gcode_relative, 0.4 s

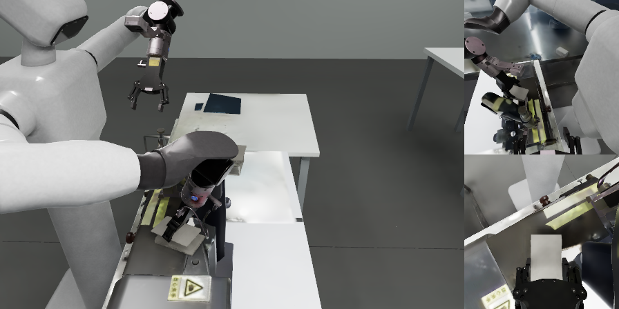R 333 -174 190, -38 21 -90, 44 90 3, 61. L 224 60 401, -9 -70 -71, -99 13 0, 70. Camera 506 -770 790, -6 84 -54, 100 7 0

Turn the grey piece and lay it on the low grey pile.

T1 G91 G1 X7.1 Y0.5 Z-7.4 A-0.8 B1.5 C2.3 S54.9
T2 G91 G1 X0.0 Y0.0 Z0.0 A0.0 B0.0 C0.0 S70.6
